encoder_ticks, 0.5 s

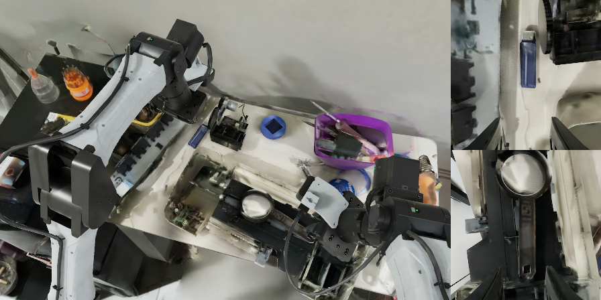R joints 3 82 66 -62 -28 -66, 275 -149 161, 16 47 -87, 95 -32 0, 32. L joints -9 125 119 -73 2 5, 460 163 137, 17 -6 -98, -25 -97 1, 35. Camera 57 -33 816, 44 12 -89, 25 -97 0
2080,2977,2796,1340,1730,1298,32,1947,3471,3401,1214,2066,2107,35

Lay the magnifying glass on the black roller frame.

2072,2970,2808,1328,1724,1291,33,1947,3471,3398,1214,2066,2107,36
